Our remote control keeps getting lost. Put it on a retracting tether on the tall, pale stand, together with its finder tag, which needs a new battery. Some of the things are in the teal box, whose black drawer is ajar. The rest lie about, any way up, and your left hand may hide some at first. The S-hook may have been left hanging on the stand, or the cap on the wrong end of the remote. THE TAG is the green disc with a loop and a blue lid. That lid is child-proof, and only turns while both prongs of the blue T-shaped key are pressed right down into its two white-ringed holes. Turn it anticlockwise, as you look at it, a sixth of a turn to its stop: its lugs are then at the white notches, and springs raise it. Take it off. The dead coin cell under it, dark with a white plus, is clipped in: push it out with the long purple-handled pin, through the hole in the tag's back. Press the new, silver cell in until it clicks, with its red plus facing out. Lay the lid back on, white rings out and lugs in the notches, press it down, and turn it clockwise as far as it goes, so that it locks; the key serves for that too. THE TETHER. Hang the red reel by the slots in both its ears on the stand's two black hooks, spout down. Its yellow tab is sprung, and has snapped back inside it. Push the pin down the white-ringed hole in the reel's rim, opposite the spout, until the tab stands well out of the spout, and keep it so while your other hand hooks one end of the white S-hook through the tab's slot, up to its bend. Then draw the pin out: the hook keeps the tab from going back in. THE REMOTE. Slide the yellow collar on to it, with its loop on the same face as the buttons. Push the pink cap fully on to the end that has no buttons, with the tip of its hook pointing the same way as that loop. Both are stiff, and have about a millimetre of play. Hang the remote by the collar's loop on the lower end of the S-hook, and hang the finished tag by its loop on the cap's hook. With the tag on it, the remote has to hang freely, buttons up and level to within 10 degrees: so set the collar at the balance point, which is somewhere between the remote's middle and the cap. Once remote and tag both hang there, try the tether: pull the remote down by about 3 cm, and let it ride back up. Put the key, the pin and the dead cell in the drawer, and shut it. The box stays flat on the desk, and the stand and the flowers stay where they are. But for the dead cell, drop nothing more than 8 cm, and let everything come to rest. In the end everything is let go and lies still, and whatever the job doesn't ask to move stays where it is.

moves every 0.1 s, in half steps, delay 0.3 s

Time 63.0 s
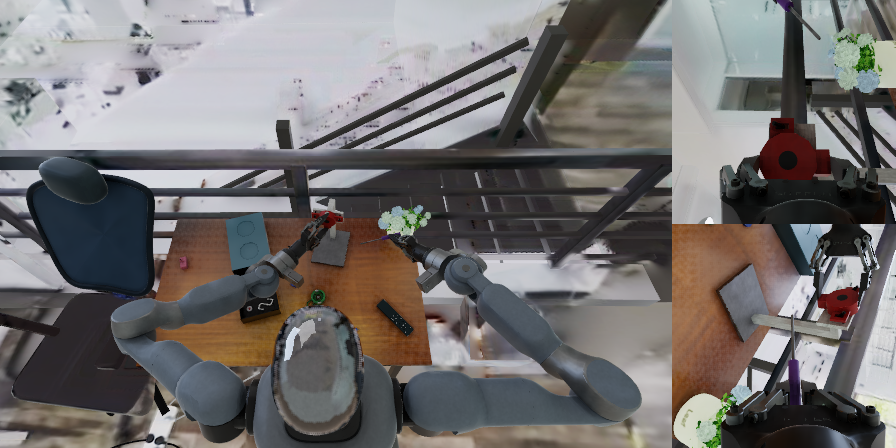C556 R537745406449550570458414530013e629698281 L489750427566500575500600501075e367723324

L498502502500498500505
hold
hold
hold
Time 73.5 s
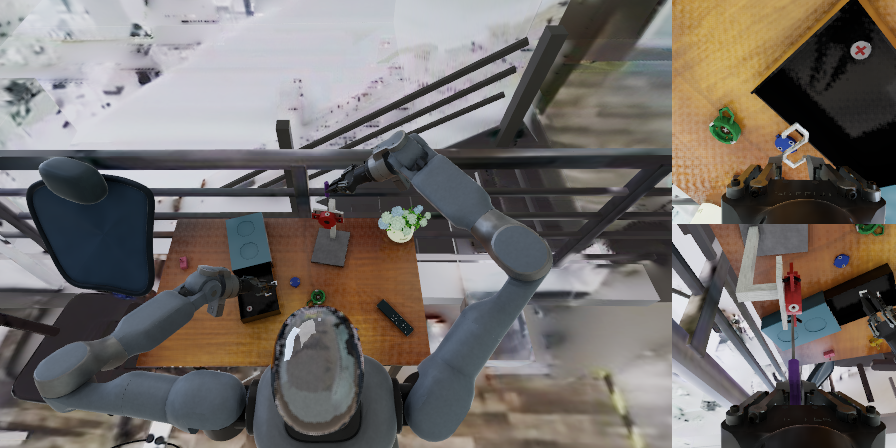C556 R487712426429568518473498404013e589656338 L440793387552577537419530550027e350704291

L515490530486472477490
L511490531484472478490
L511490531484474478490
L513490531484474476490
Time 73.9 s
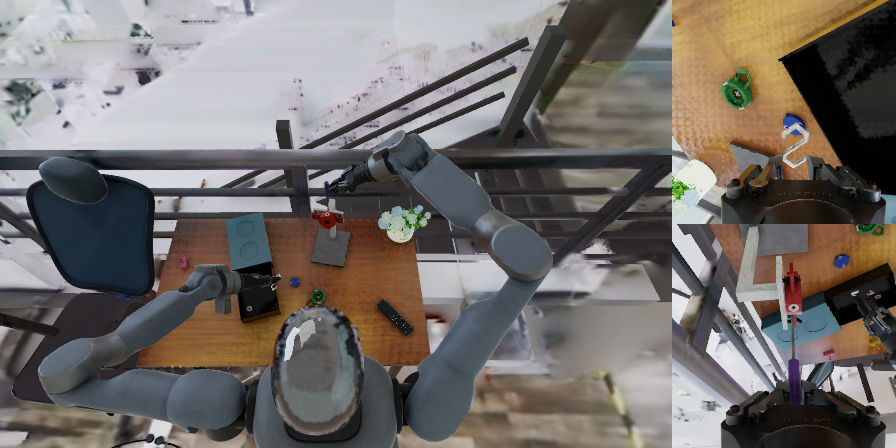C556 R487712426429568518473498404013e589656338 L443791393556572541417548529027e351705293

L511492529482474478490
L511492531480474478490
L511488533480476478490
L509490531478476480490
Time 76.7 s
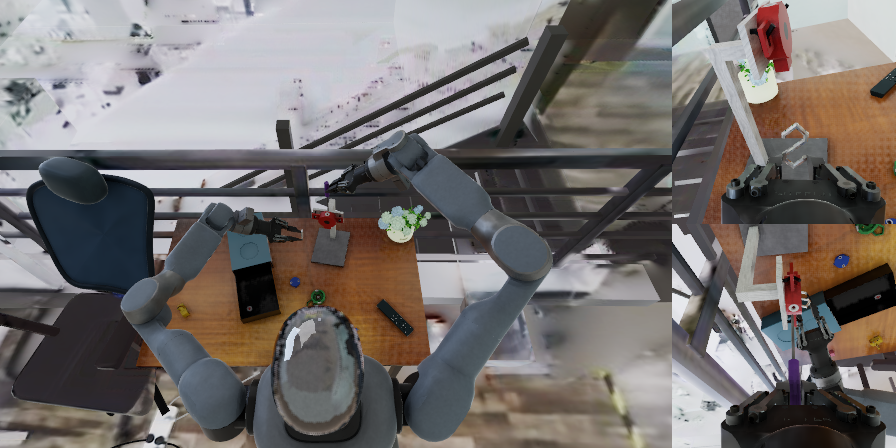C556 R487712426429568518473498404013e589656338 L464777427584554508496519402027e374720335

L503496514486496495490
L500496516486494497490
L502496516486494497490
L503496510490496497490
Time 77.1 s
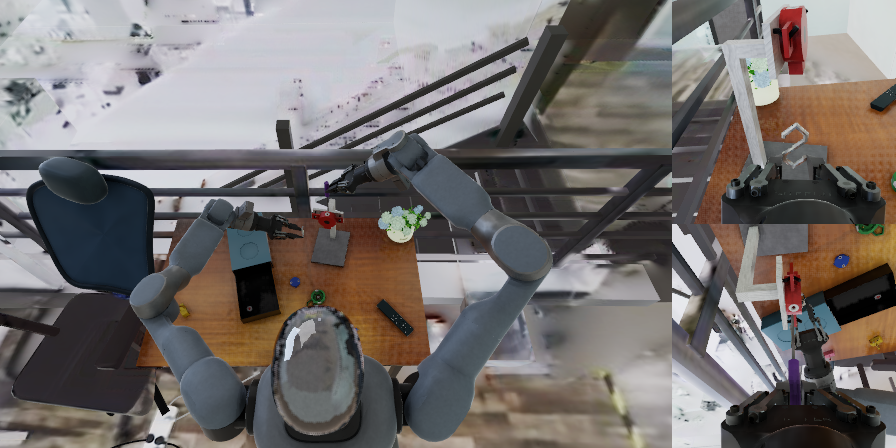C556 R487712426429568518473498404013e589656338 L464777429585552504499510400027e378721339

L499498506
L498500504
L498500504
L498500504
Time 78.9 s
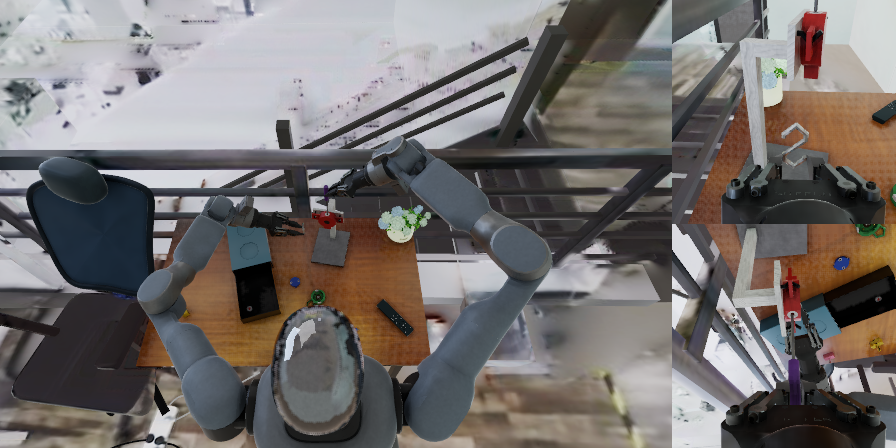C556 R486716426429568518473498404013e589657338 L465776431587550502502501400027e381721342

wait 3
R498504498 L517496488500506500490
R496508498 L535494475500510500490
R498520496 L545492468500512500490
R500528498 L545494466500512500490
R500542496 L543496466500512500490
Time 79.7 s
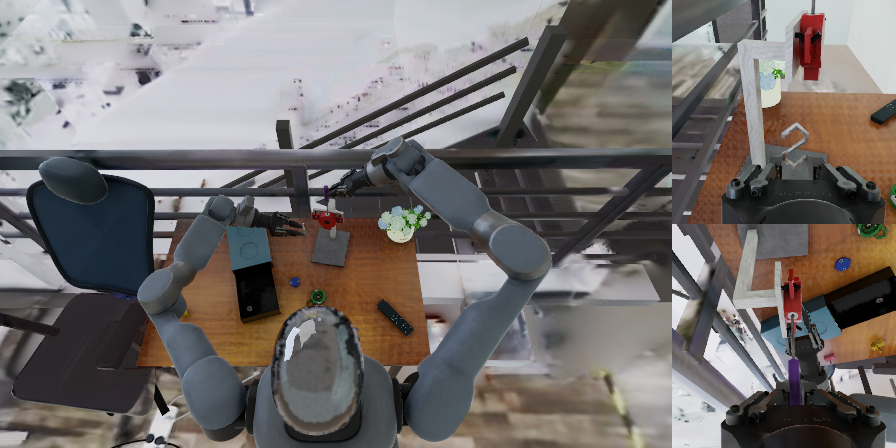C556 R486717426429568519473498404013e589656338 L467776430587550501500500400027e382721342

R500544498 L543496466498512500490
R502548496 L543496472498510502490
R502544498 L539496476500508502490
R502534498 L524498484
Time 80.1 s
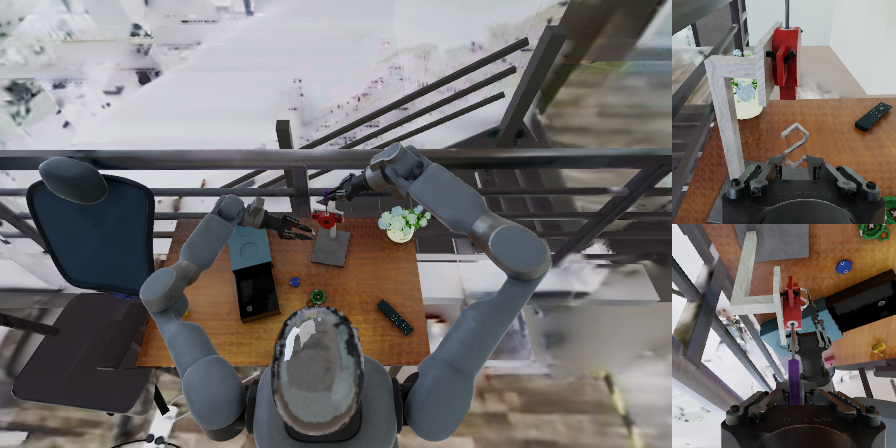C556 R485722425429568519473499404013e589658339 L475774424587549494493500400027e383721343

R502534496 L515502491
R504534496 L513504495
R504534496 L515504495
R502530498 L513504495e503488506
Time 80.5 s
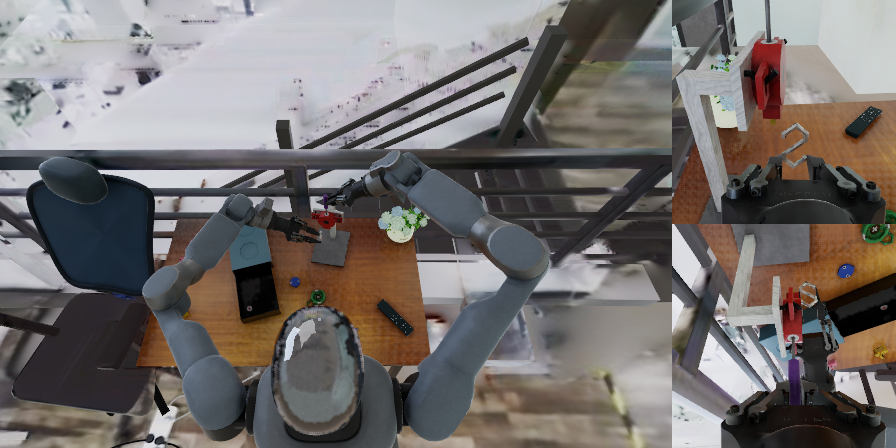C556 R485727425428567519473499404012e590660340 L482773420586550490488500401027e384721345

R502524498 L508504497e501486506
R504518498 L508502497
R504514498 L512500497
R502512498 L515502495
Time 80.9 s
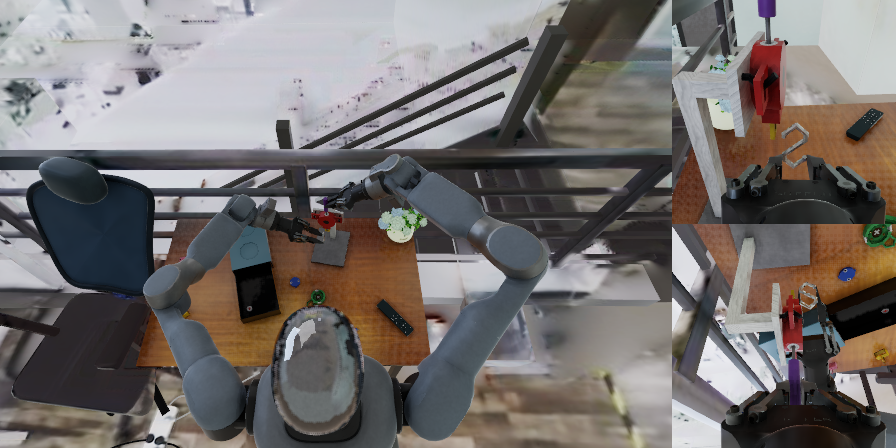C556 R485730425428567519473499404012e590661340 L484773420586550490489499401027e385720345

R502512498 L515502495
R504512498 L511502495
R504512498 L504502496
R502512498 L502504498
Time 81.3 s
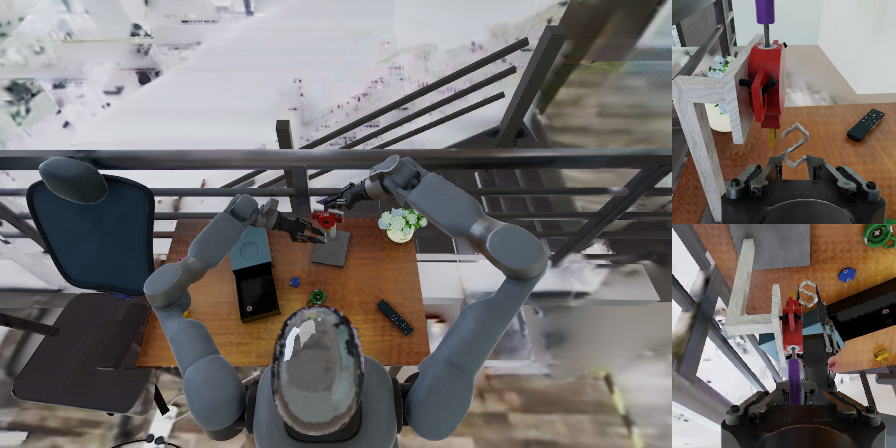C556 R485731425428567519473498404012e590661340 L486773420586550490488500401027e385719346

R502512498 L500504498
R504514498 L500504498
R504512498
R502512498
R502512498
R504512498
R504512498
R502512498
R502512498
R504512498
R504512498
R502512498 L498500504498502500490
R502512498 L497498508496502500490
R504512498 L497498510
R504512498 L497498510
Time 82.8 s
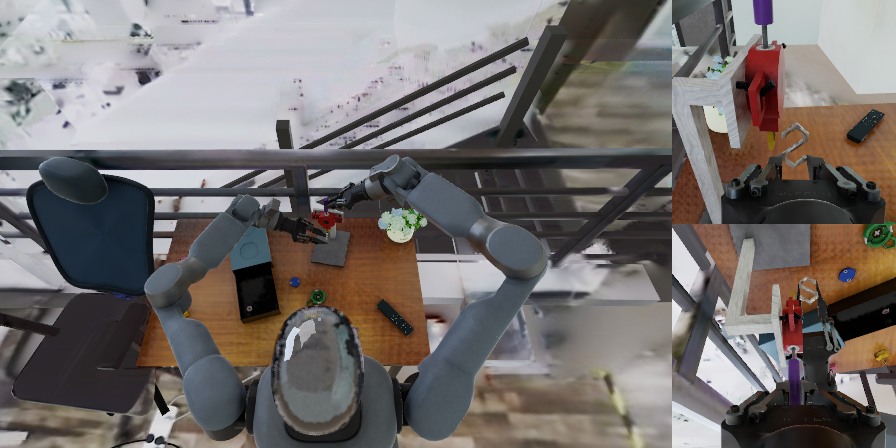C556 R485731425428567519473498404012e590661340 L487773420586550490488500401027e385719346

R502512498 L499498506
R502512498
R504512498
R504512498
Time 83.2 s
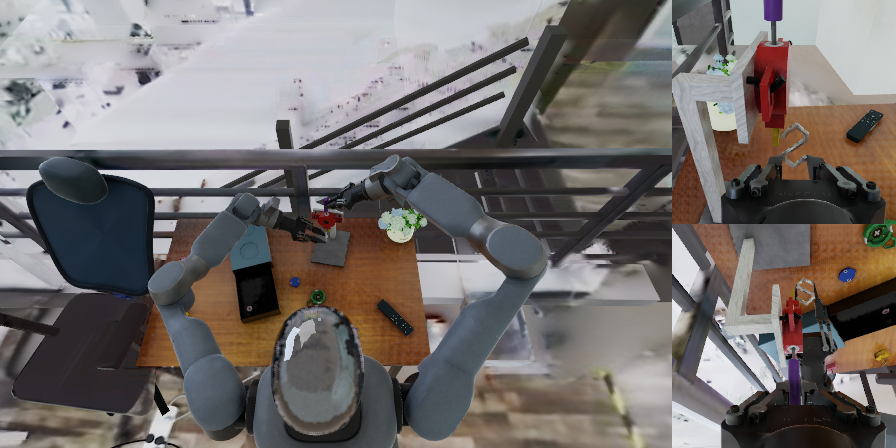C556 R485731425428567519473498404012e590661340 L486774421586550488488498401027e387719347

R502512498
R502512498
R504512498
R504512498
R502512498
R502512498
R504512498
R504512498
R502512498
R502512498
R504512498
R504512498
R502512498 L500498500
R502512498 L502498504
R504512498 L503500510
R504512498 L503504512
R502512498 L499506514
R502512498 L499508512
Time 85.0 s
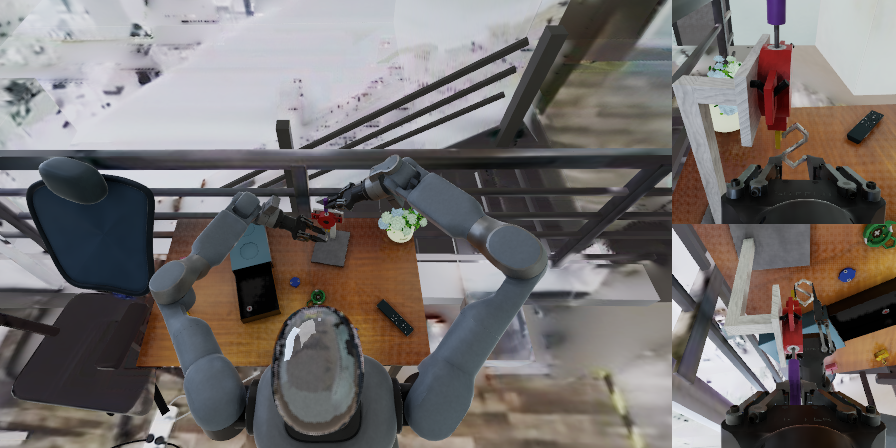C556 R485731425428567519473498404012e590661340 L487773421586550488487498401027e388719348

R504512498 L499510512
R504512498 L499508506e504490504
R502512498 L500508504e504488504
R502512498 L497510508
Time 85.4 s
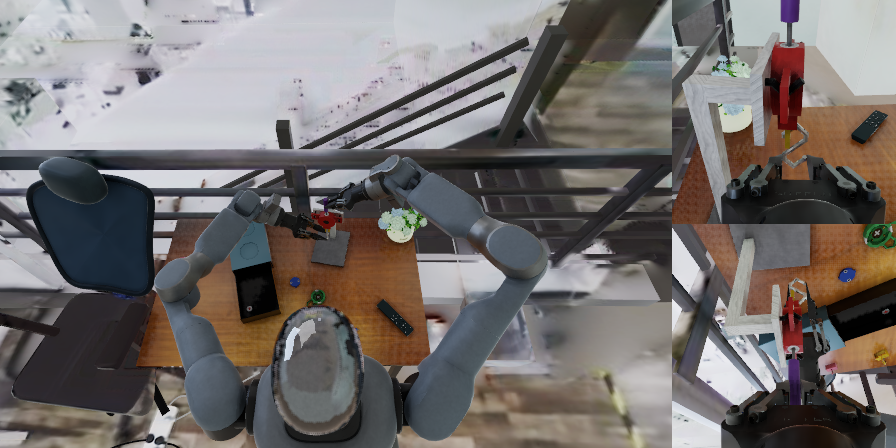C556 R485731425428567519473498404012e590661340 L487774424586549488487498401027e391719349

R502512498 L499508508
R504512498 L500510504
R504512498 L500514502
R502510498 L500512500
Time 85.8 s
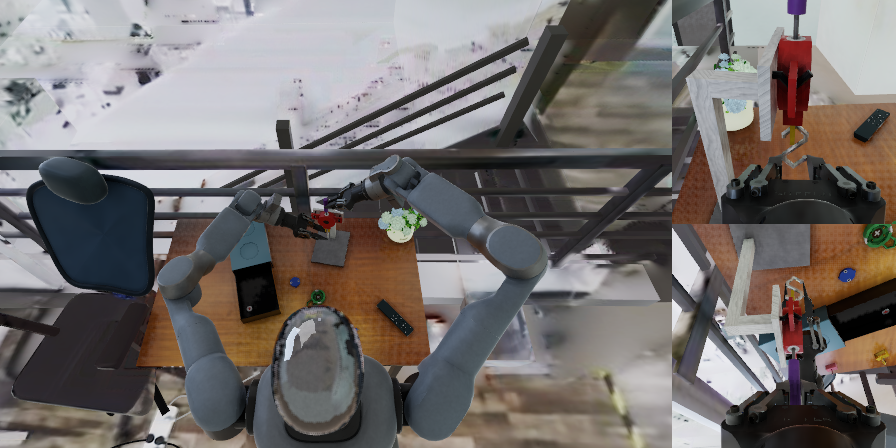C556 R485731425428567519473498404012e590661340 L487775425586549488487498401027e392718351

R502510498 L498508498
R502510498 L498504498
R502510498
R502508498 L498504500
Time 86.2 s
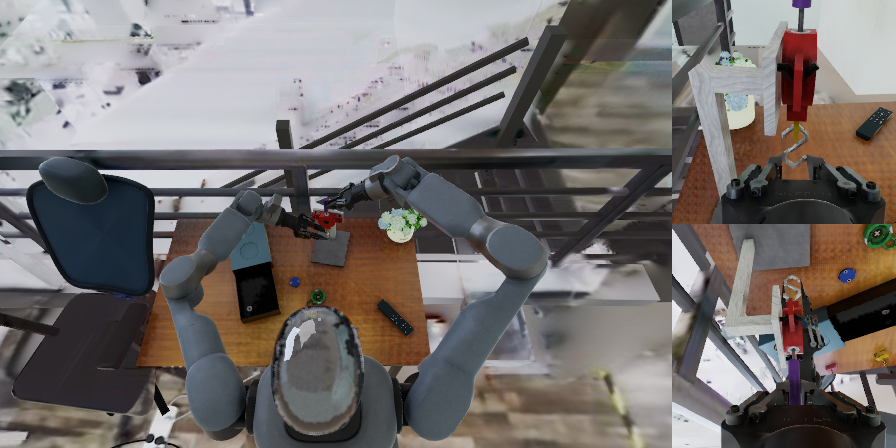C556 R485732425428567519473498404012e590662340 L487776426586549488487498401027e393719351

R502506498 L498504500
R502504498
R502504498
R502504498
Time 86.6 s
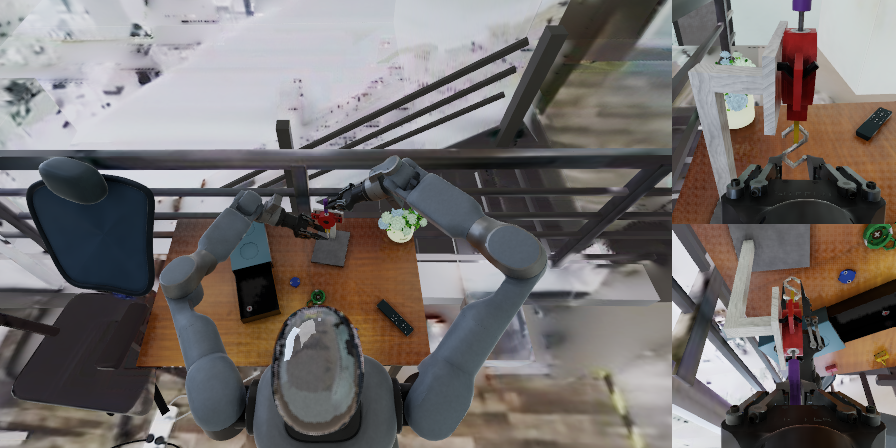C556 R485732425429567519473498404012e590662341 L487777426586549488487498401027e393719351

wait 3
R500490500
R500476502
R498464504
R493458505
R493448505
R494434503
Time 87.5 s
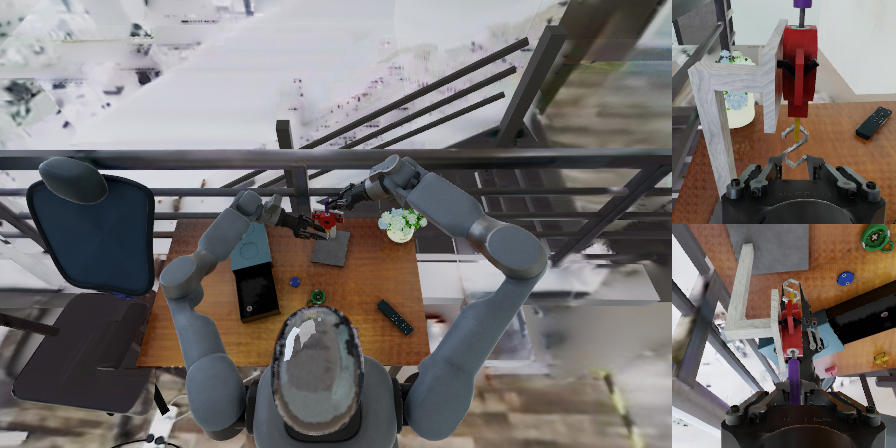C556 R486732425429568518473498404013e590661340 L487777426586549488487498401027e393719351

R494426503
R494428503 Le498488502
R492448503 Le498486502
R492454503
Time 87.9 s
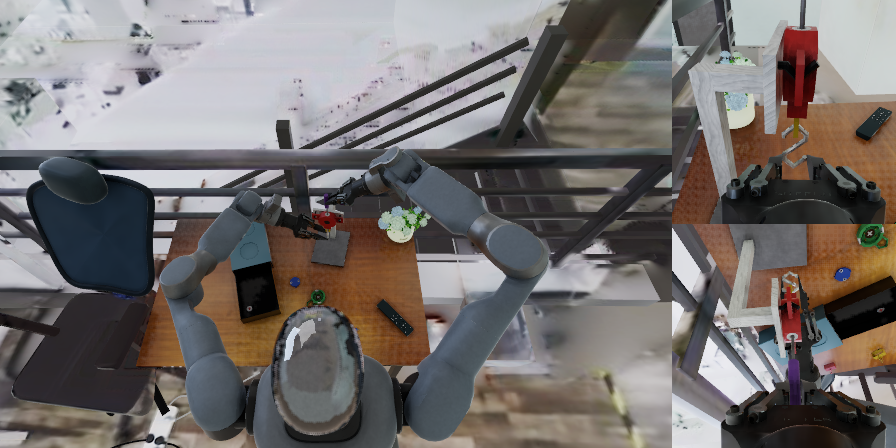C556 R486724425430569518473497404013e589658339 L487777426586549488487498401027e393719351

R494456501
R494452501504498504490
R492458501
R494470503 L500496500
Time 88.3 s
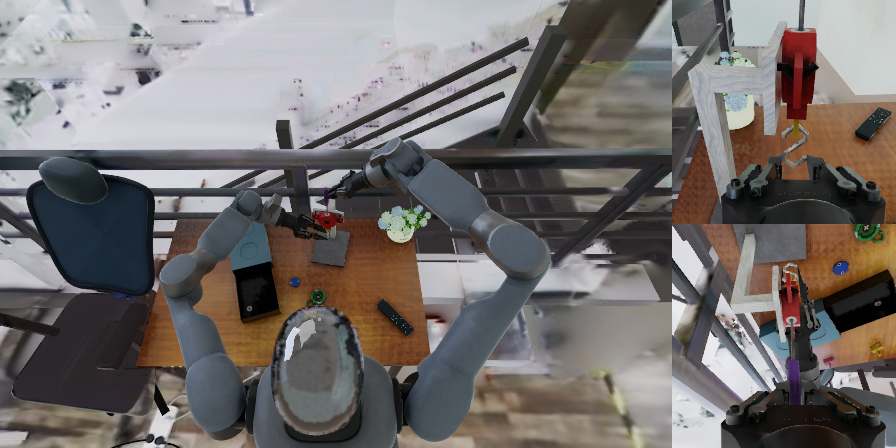C556 R486717425430569518473497404012e588656338 L487776425586549488487498401027e393717351

R494476503 L500490500
R494480503 L500486500
R494480503e490484495 L500486500
R494482503e490482495 L500486498
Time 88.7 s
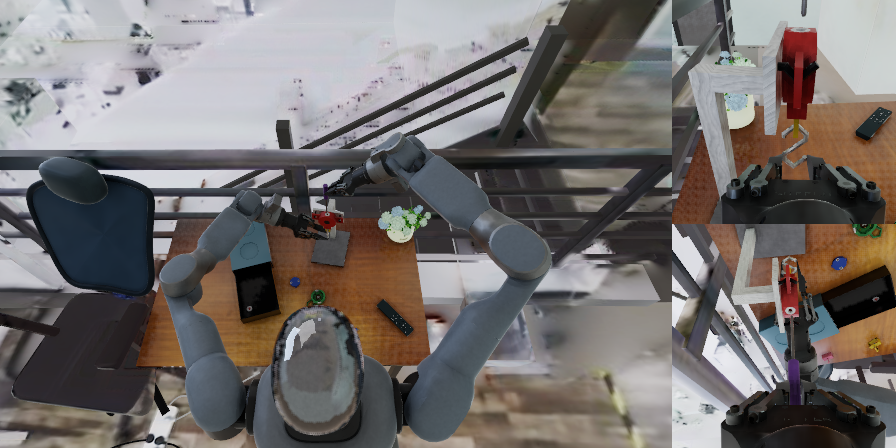C556 R486714425430569518473497404012e588654338 L487776426586549488487498401027e393717351

R496482504 L500486498e494482499
R496482504 L500490500e496482502
R496482504
R496482502
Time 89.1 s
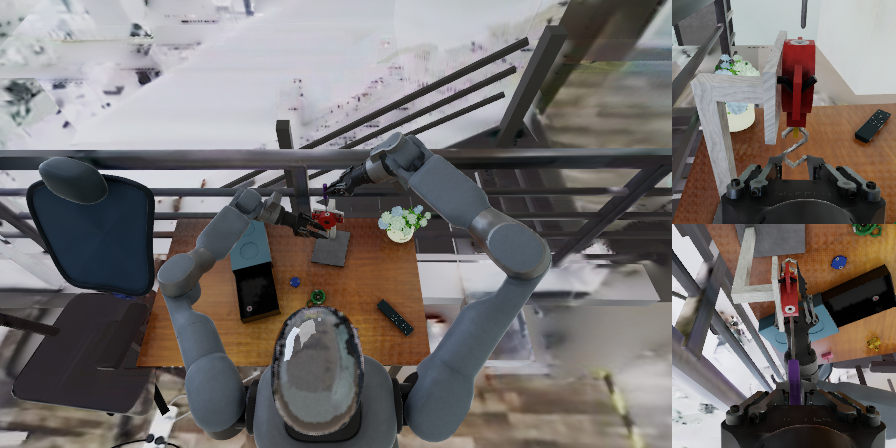C556 R485713425429569518473497404012e587653337 L487774426586550488487498401027e392716351

R494482501
R496486502
R496488502
R496488502
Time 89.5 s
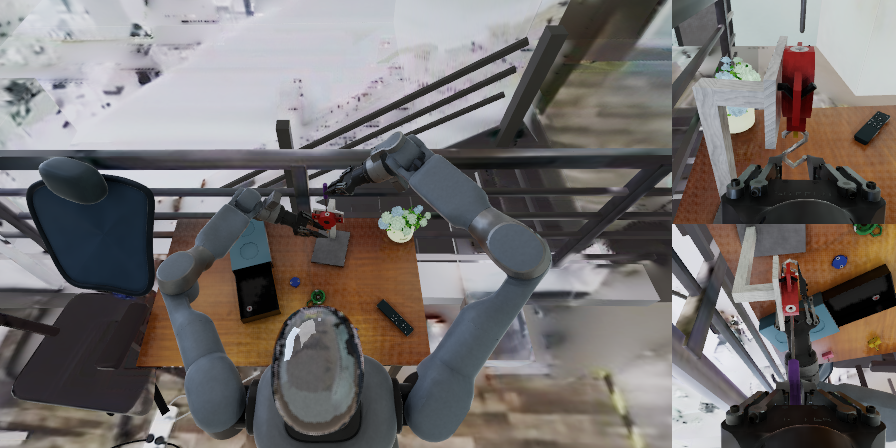C556 R485713425429568518473498404012e587652337 L487773426586549488487498401027e392714352

R496488502
R496488502
R498492502
R498496502
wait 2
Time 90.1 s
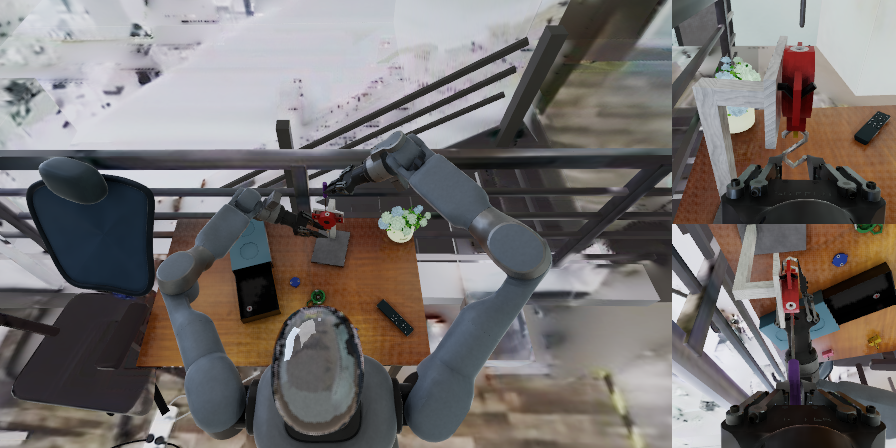C556 R485712425429568518473498404012e587652337 L487773426586549488487498401027e392714352

hold
L500500500500500500540
L500500500500500500540
L500500500500500500534
L502496500500500498516
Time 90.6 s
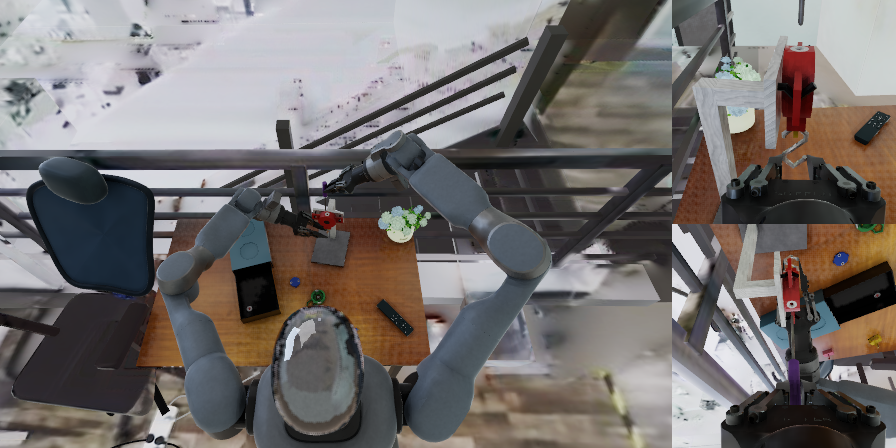C556 R485711426429568518473498404012e587652337 L487773426586550488487498401029e392714352

hold
hold
L500496500
L500496500
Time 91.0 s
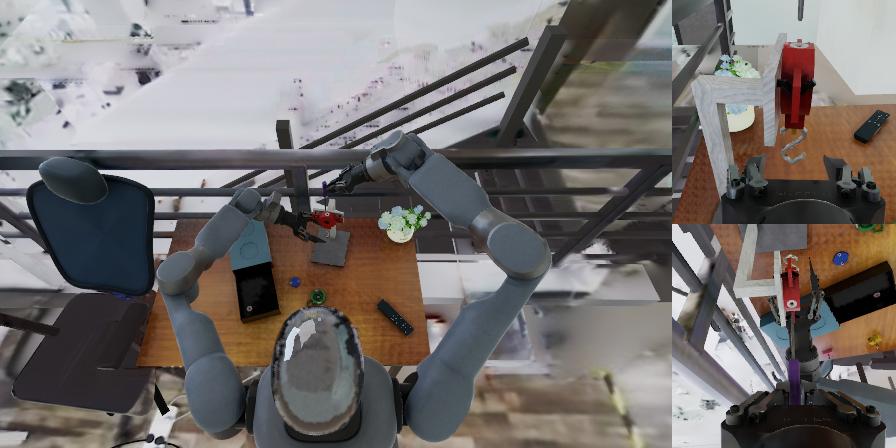C556 R485711426429568518473498404012e587652337 L487774425586550488487498401065e392714352

L470498503
L441500506
L437502512
L459518486500492500500
L478532456500488500500
L484542434498490500500
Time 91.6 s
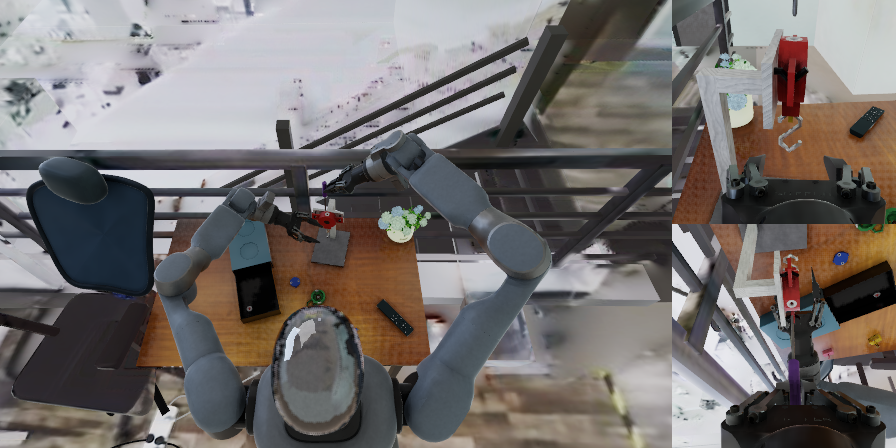C556 R485711426429568518473498404013e587652337 L480774426586549487487498401065e389714350

L499542428500492500500
L503542430500492500500
L501542428498492500500
L503526450
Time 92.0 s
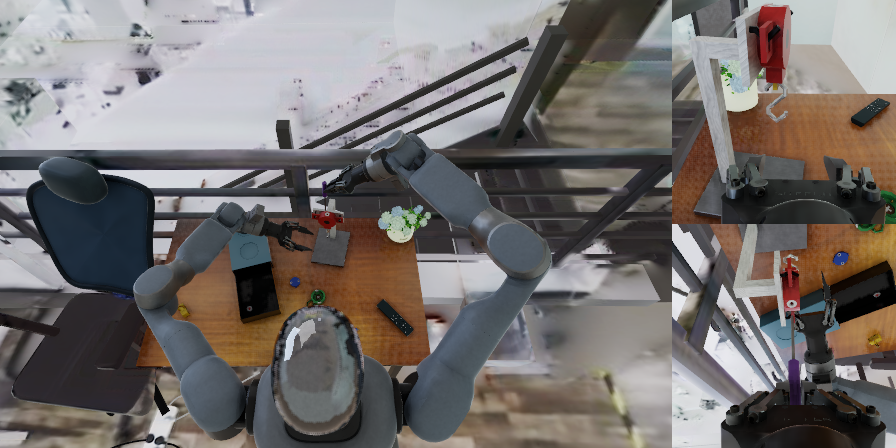C556 R485711426429568518473498404013e587652337 L474779421587549495495499400065e380715342

L503526450498494500500e472518459
L499532448500490500500e465520446
L497544431500490500500
L503526452
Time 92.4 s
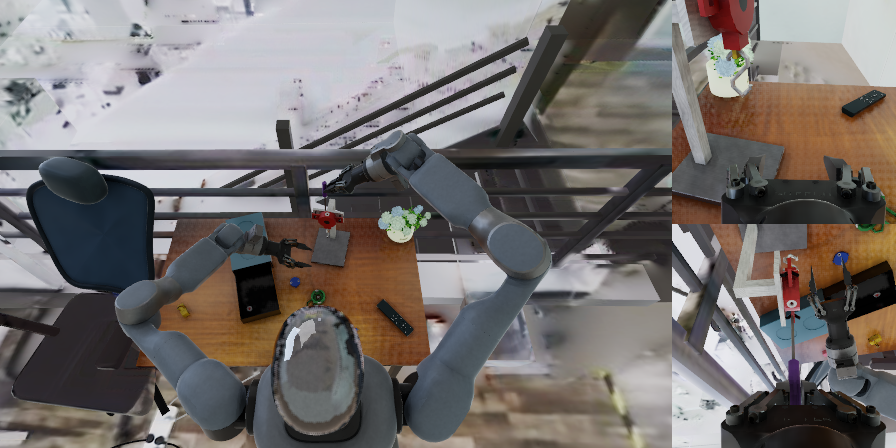C556 R485711426429568518473498404013e587652337 L473787409587550502502499400065e370717331

L505524450500496498500
L499532448500490498500
L494542435498490500500
L501526452
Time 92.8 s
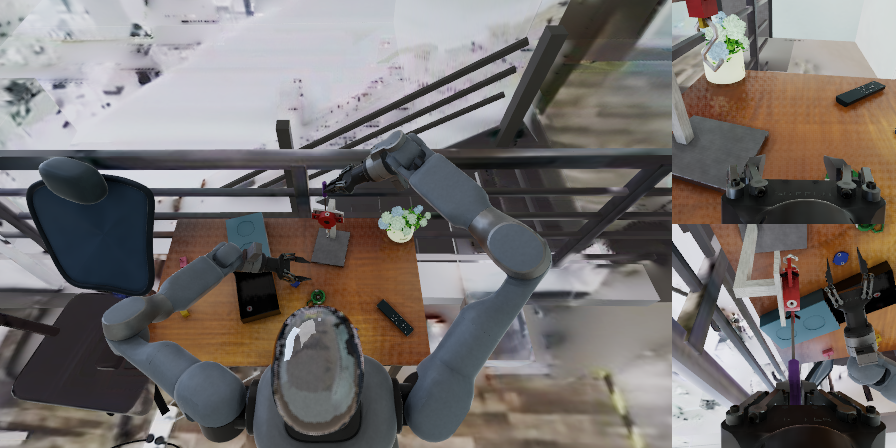C556 R485711426429568518473498404013e587652337 L472794399586550508509500400065e364719322

L504518462500496498500
L501520468500494500500
L498522464498494500500
L501514472e492508475
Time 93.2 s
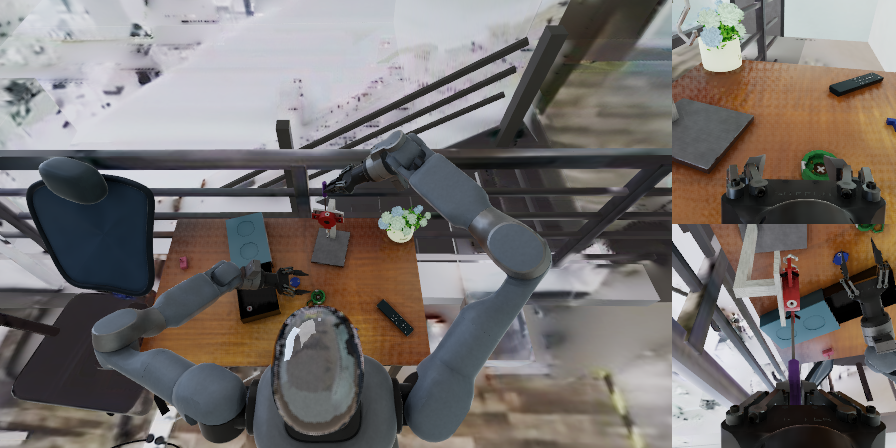C556 R485711426429568518473498404013e587652337 L470801390586550512515499401065e360719315

L500512476500498500500e494510479
L502508484
L501508486500498500500
L501506490
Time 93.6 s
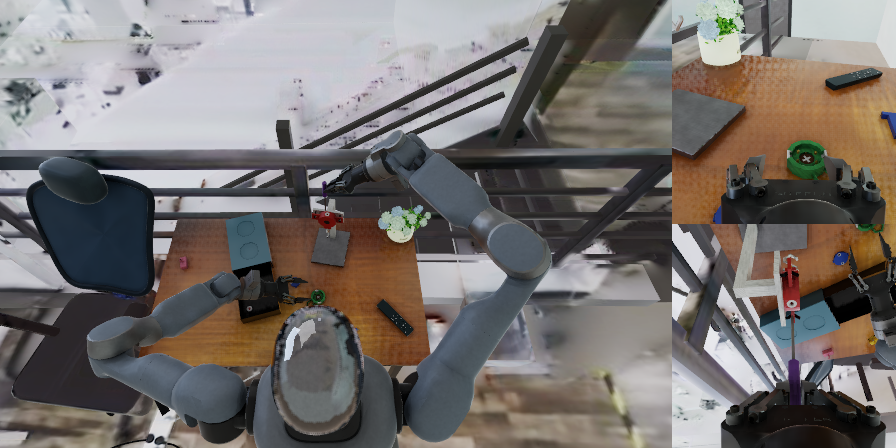C556 R485711426429568518473498404013e587652337 L470805384585550516519499402065e358720310

L499506488500498500500
L499506488
L501508486500498500500
L501504492
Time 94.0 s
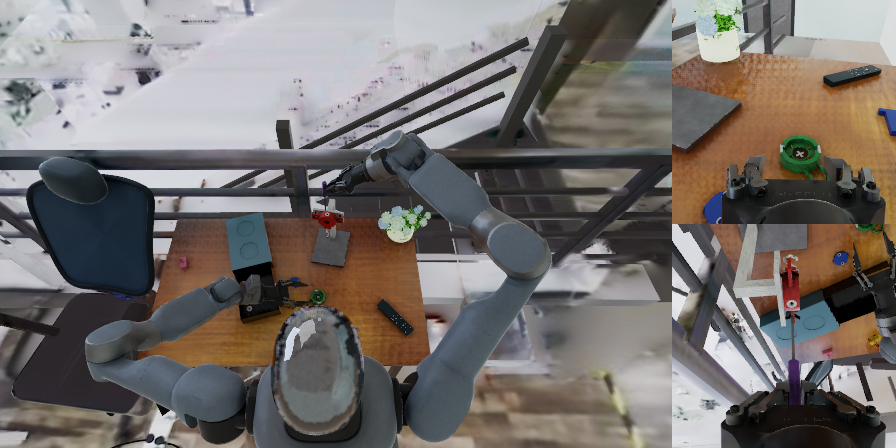C556 R485711426429568518473498404013e587652337 L470806382585550518521500402065e358721308

L501500494
hold
hold
hold
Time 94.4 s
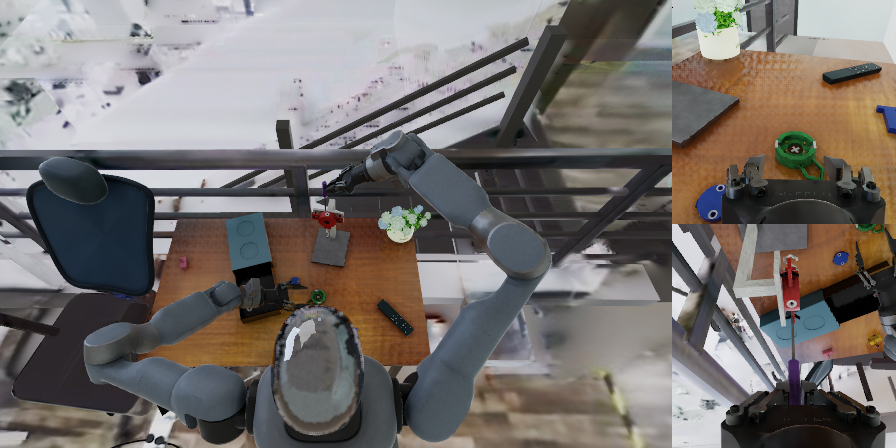C556 R485711426429568518473498404013e587652337 L470808381584550519522500402065e357721307

L516508502
L526514503
L528516501
L518516504
L516516504
L512514503
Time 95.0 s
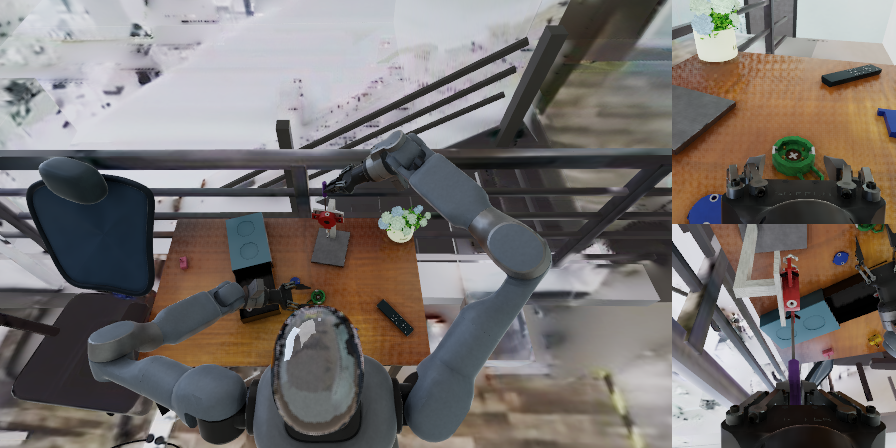C556 R485711426429568518473498404013e587652337 L473808381585549519522500402065e358722309

L506510503
L506508505
L508510503
L510510503
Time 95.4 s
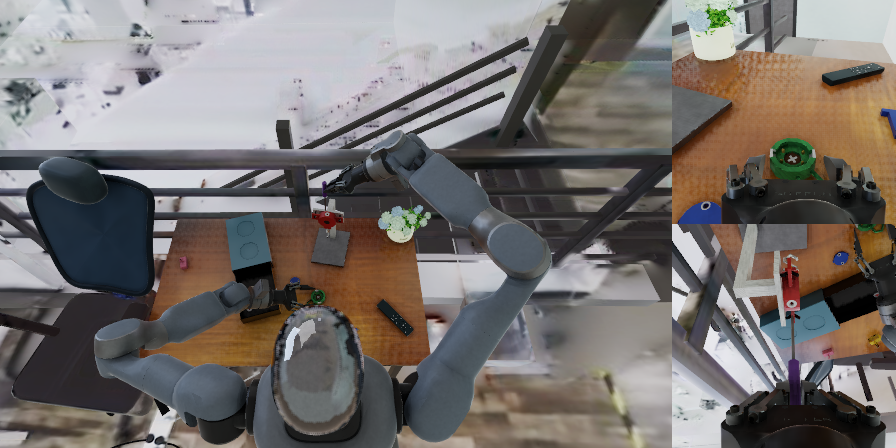C556 R485711426429568518473498404013e587652337 L477811381585549519522500402065e360724311

L508510503
L504508502
L500506500
L498504502
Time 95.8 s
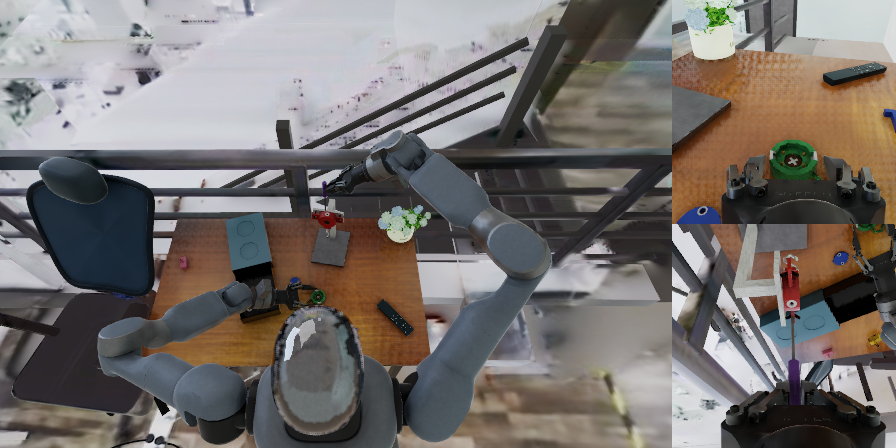C556 R485711426429568518473498404013e587652337 L478812381585549519522500402065e361725312

L498504502
L498504502
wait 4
L500500498500500500460
L500500498500500500460
L500500498500500500460
